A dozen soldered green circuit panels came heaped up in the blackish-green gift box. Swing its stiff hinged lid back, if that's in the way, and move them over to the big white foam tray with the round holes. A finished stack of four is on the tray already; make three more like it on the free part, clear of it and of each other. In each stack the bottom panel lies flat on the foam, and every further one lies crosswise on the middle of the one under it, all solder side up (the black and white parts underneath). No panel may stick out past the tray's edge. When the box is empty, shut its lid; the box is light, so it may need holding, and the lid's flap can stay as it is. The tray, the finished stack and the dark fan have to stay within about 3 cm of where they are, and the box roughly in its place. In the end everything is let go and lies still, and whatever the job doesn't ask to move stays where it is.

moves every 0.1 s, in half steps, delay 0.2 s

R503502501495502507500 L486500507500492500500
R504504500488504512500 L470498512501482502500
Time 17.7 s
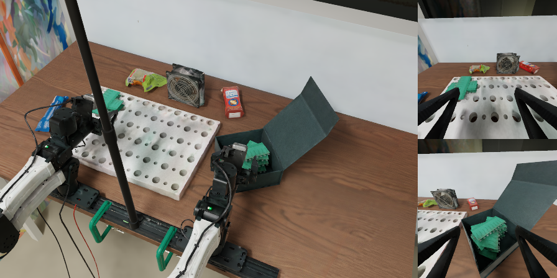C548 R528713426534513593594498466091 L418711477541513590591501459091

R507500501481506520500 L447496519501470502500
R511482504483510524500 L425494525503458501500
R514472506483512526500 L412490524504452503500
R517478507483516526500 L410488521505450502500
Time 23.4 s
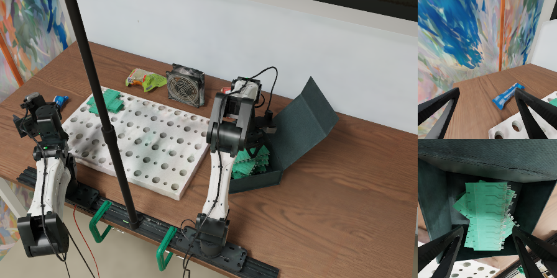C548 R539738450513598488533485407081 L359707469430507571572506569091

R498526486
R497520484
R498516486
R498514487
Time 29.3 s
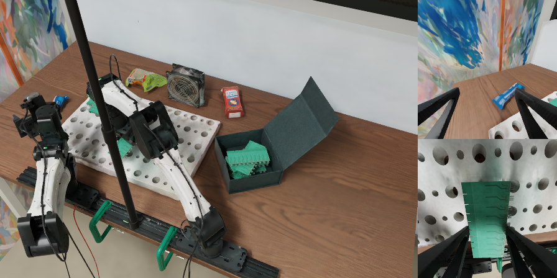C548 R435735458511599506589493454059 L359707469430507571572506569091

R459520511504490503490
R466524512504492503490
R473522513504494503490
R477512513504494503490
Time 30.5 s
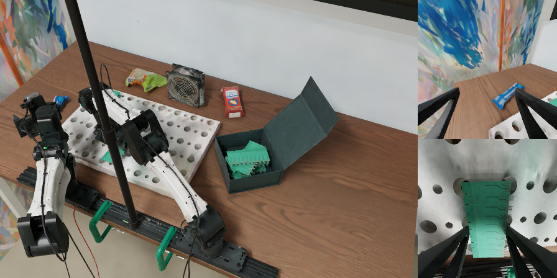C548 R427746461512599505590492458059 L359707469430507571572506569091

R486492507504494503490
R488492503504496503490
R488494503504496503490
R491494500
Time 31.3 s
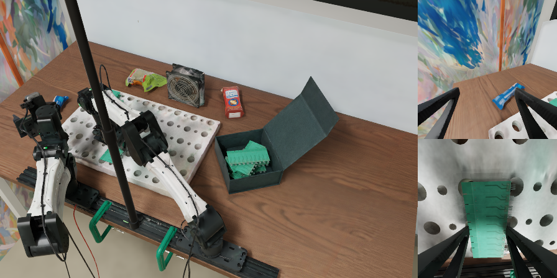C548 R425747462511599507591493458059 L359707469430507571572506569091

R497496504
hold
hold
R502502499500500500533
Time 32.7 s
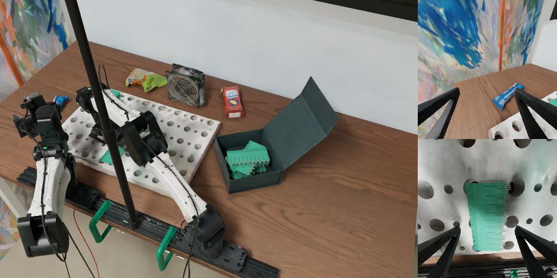C548 R424746462510599508591494459090 L359707469430507571572506569091

R528400498506508508500
R547408495502512504500
R555430498498516501500
R554454505499518503500
R549470505501518502500
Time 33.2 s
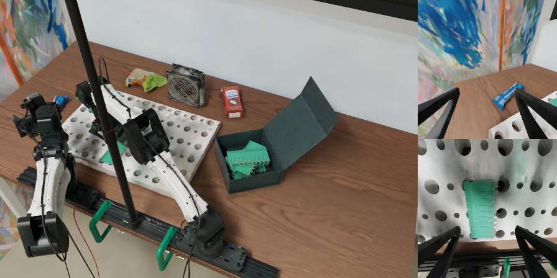C548 R427737460510599508591494459090 L359707469430507571572506569091

R543472502502516504500
R537468502505516506500
R543464502506516508500
R550464503505518506500
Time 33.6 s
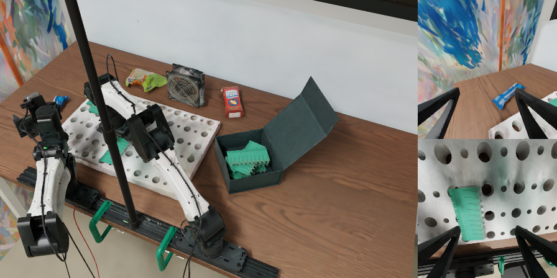C548 R434737459513599504588490454090 L359707469430507571572506569091

R557466499503520507500
R562470499503522507500
R573472496503526507500
R580470495503528507500
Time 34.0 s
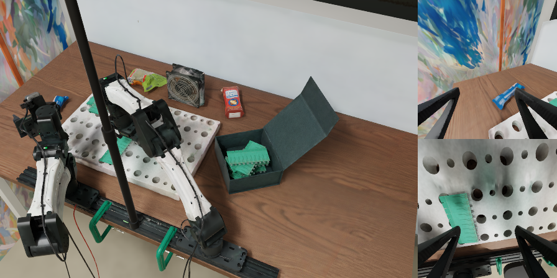C548 R441736459513599504586491449090 L359707469430507571572506569091

R587470492503530507500
R591472492503530507500
R569474491503524507500
R569476491503524507500
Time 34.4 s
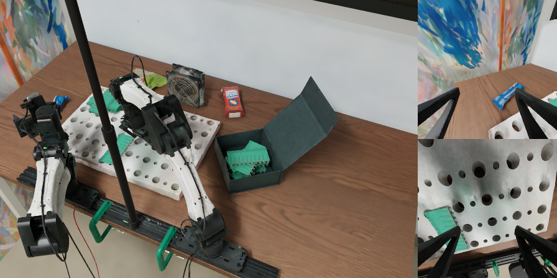C548 R453735458513599503579491439090 L359707469430507571572506569091

R573480490503526507500
R583480487503528507500
R588478489503530507495
R588478489503530507495
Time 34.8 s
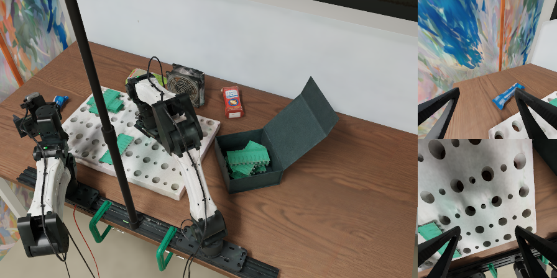C548 R465734456514599502572491431090 L359707469430507571572506569091

R589480486503530507500
R564482489503522507500
R563482488503522507500
R567484488505522506500
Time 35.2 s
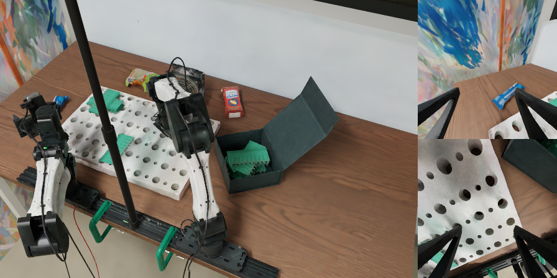C548 R480734455514599500562491422086 L359707469430507571572506569091

R583484484505526506500
R564484489505520506500
R563484488505520506500
R569486487505520506500
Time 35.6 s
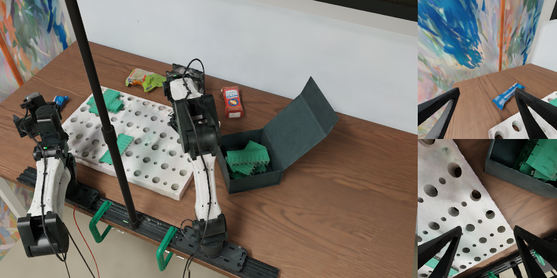C548 R491733454513599498552492415086 L359707469430507571572506569091

R585486484503524505500
R563484488504518505500
R560486487504516505500
R567486483504518505500
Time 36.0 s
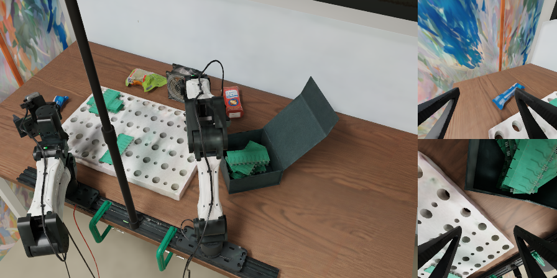C548 R503733453513599497542492410086 L359707469430507571572506569091

R585486484504524505500
R563486488504518505500
R560486487506516504494
R566486486506518504494
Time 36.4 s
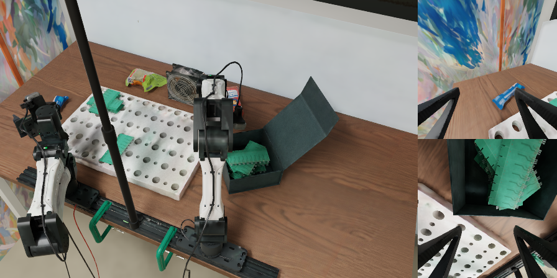C548 R515733451512599495532492406086 L359707469430507571572506569091

R583486483505522502500
R562486486505518502500
R559498489505516502500
R558508492505516502500
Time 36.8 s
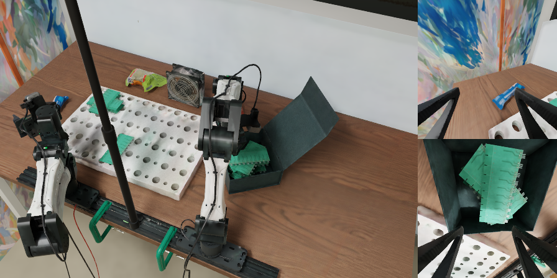C548 R526733449512599494522491403080 L359707469430507571572506569091

R564514489505518502500
R553520486501516502500
R531532485499510503500
R514540487497506504500
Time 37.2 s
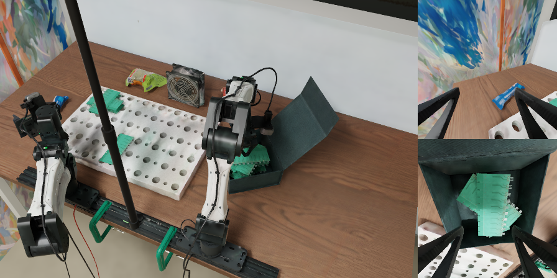C548 R535733449512599497514495401080 L359707469430507571572506569091

R506538486495504504500
R505534487495504504500
R505530487
R505528487
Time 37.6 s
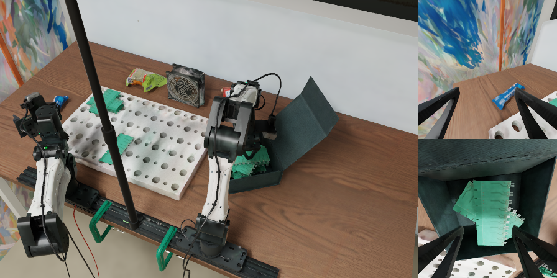C548 R538737449512599497512495401080 L359707469430507571572506569091

R506528486
R506528486
R506524484
R504518485
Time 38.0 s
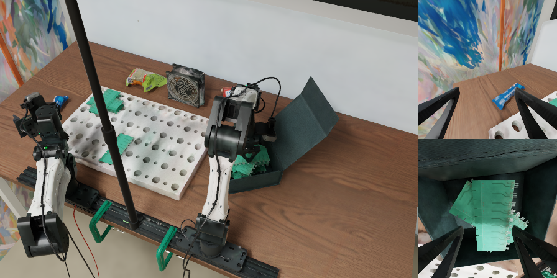C548 R538740449512599497512495401080 L359707469430507571572506569091

R505512487
R506510488
R504510489
R502510490
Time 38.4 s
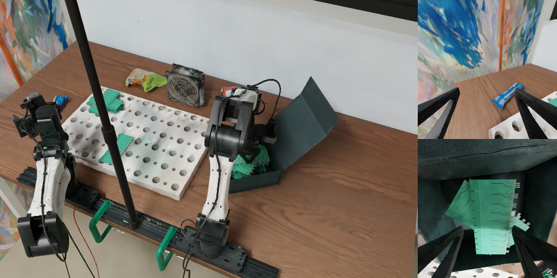C548 R538741449512599496511495401080 L359707469430507571572506569091

R499506494
R498504496
R498502496
R498502496
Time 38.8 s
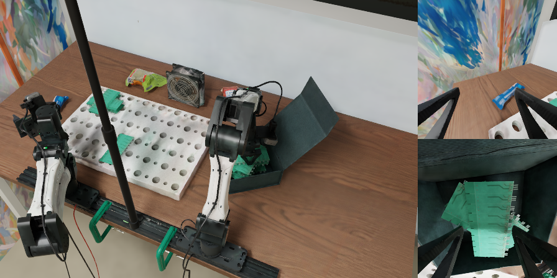C548 R539742448511599496510495401080 L359707469430507571572506569091

R498502496
hold
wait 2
R499502498
R500504500
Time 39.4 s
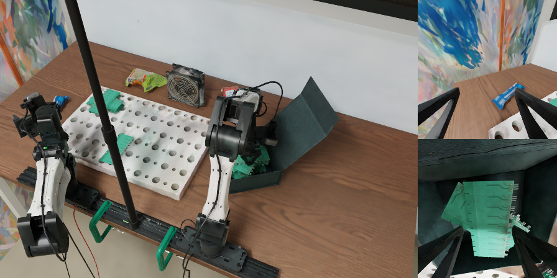C548 R539743448511599496510495401080 L359707469430507571572506569091

hold
hold
R501502497499500498468
R501502497499500498468
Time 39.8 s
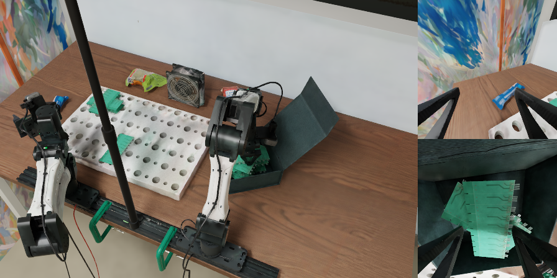C548 R538743448510599496510495401080 L359707469430507571572506569091

R501502493497500499485
R501502493497500499490
R501502493497500499490
R502502495497500499490
